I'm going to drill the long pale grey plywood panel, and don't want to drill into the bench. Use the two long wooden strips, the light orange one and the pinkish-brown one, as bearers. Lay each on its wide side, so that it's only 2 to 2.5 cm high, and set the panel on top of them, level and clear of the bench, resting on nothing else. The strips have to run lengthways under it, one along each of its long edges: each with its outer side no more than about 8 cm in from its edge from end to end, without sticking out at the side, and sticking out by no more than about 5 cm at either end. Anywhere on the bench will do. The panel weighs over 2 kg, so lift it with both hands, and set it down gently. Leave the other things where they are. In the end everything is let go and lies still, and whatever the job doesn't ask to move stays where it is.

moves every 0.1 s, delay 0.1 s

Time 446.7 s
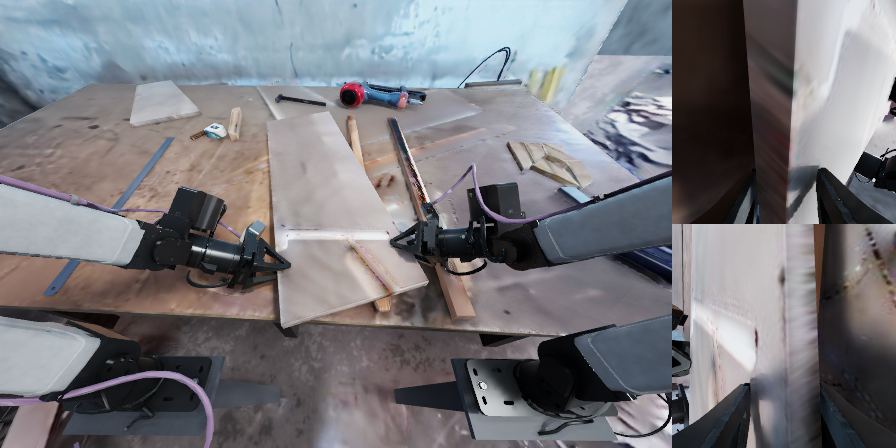C550 R537599320420552530556583507034 L476600306582557507554419523030

R476450500508486516500 L525443524518507486500
R476452500509486516500 L525447524519507485500
R476455499509486516500 L525450524520507485500
R476456499510486516500 L525450524520507485500
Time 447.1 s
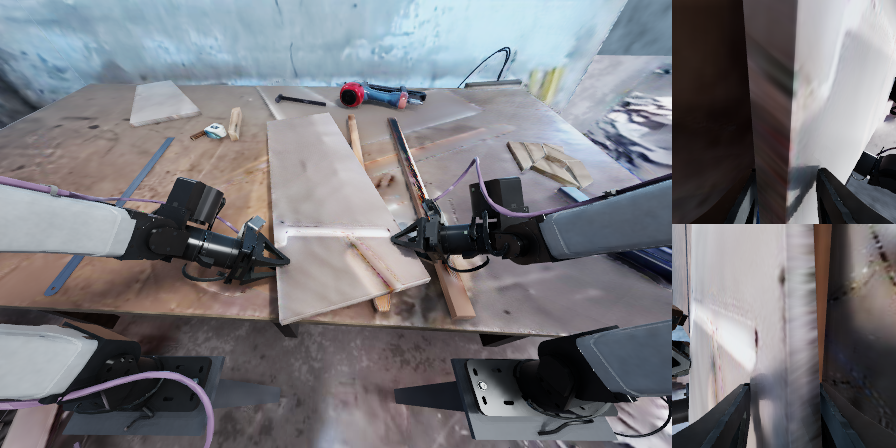C550 R537597321419552529555583506034 L476598306582557506555420524030

R476456499510486516500 L525451524520507485500
R476456499510486516500 L525450524520507485500
R476456499510486516500 L525451524520507485500
R476456500510486516500 L525450524520507485500
R476456499510486516500 L525451524520507485500
R476456499510486516500 L525450524520507485500
R477455499509486515500 L524451523518507485500
R478455500508487515500 L524451521517507486500
R478452500507488514500 L523448520515506486500
R479450500506488514500 L522447519514506486500
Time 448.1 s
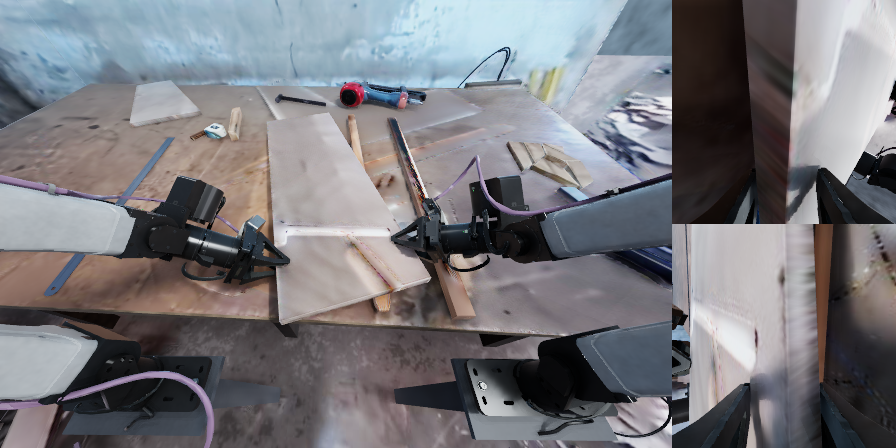C550 R537597321419552528555583505034 L476597306581558506555420524030

R482447499505488513500 L523443518512505486500
R485447497504487513500 L525441518511504486500
R491446496502486513500 L532437518511502485500
R496447494501485514500 L539435518511501485500
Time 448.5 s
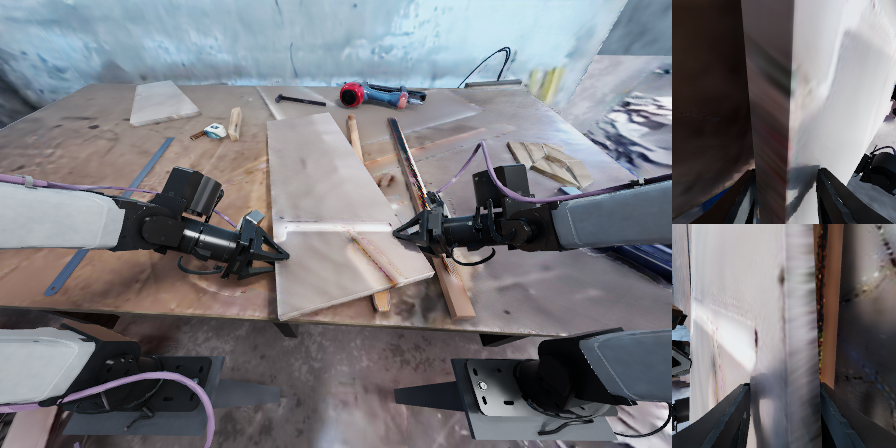C550 R538591322420553526556583503034 L477592307581558505555421526030

R502447494500485514500 L546433518511500484500
R506448494499485514500 L551431518512499483500
R508450495499486515500 L554430519513498482500
R508453495498487515500 L555431519514497482500
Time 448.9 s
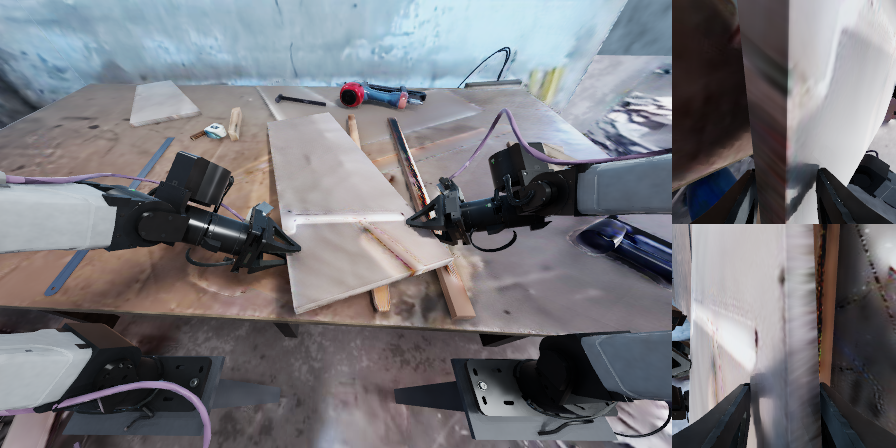C550 R546585325419555522557582503034 L486586307582557507553421529029

R508458495498488516500 L556432520515496481500
R508461496499490516500 L557431520516495480500
R509465496499491516500 L558432520516495479500
R509468496499492515500 L560433520516495478500
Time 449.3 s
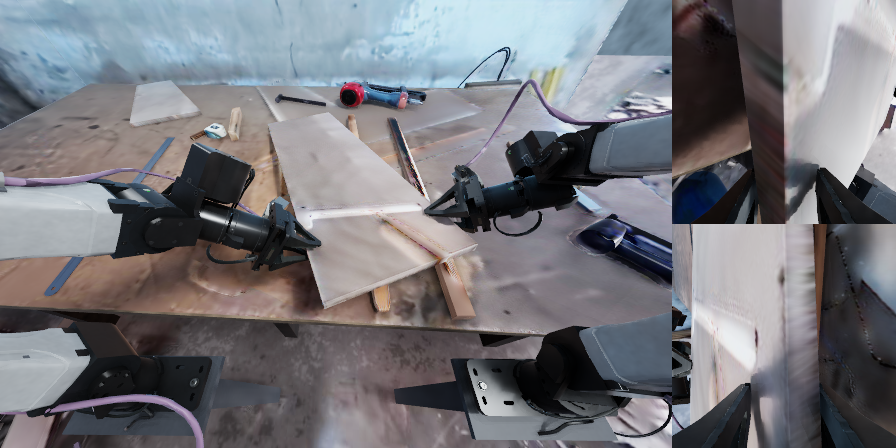C550 R554582328418555516556582505034 L495583307581557511552421532029

R510469496498493515500 L561431521516495477500
R510470496497494514500 L562429521516494476500
R510469496496494514500 L563427521516494475500
R510470496495495513500 L564425520516494475500
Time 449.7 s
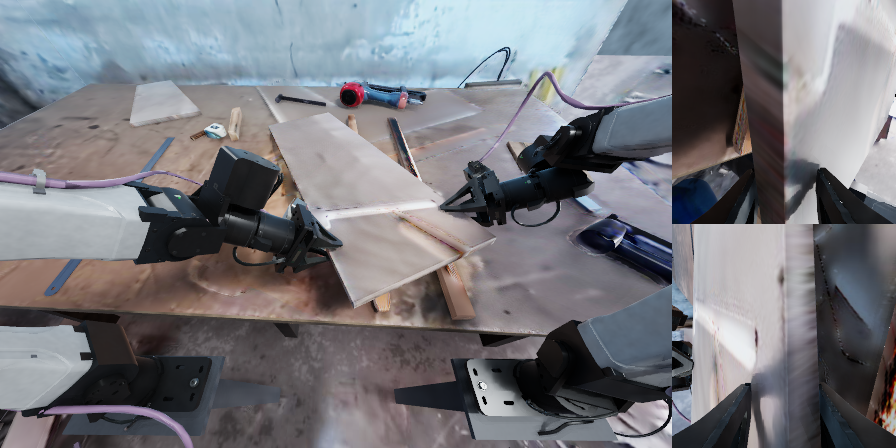C550 R563582331417554512555583507033 L505583307580558515551421535029

R508470496495496513500 L561424520516494474500
R505470496496497513500 L557423520517495474500
R499470496496498512500 L550423520517496473500
R495470496497500512500 L546422521518497473500
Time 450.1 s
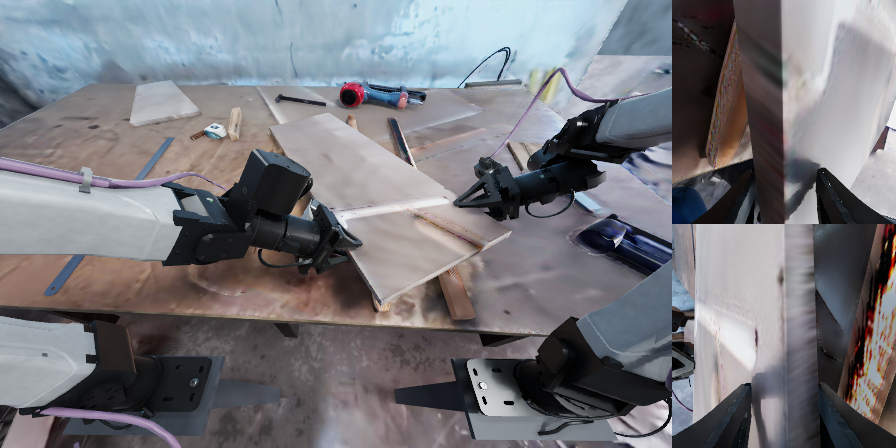C550 R570582334416554509554583510033 L513584307579559518550422537030

R491473495498500512500 L541424521519498473500
R489477495499501512500 L539426522520498473500
R488484495500501512500 L539432522521498472500
R488490495501501512500 L538437523522497472500
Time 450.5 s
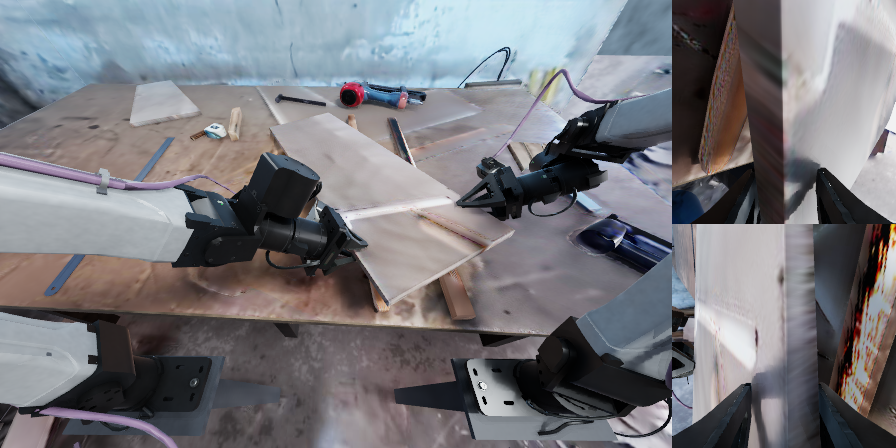C550 R571583334416554509554583511033 L514585307578559519550422537030

R487497494503501512500 L537445523524497472500
R485501493504500512500 L535451523525497472500
R484502494505500511500 L534454524526497471500
R484501494505500511500 L534454525526496471500
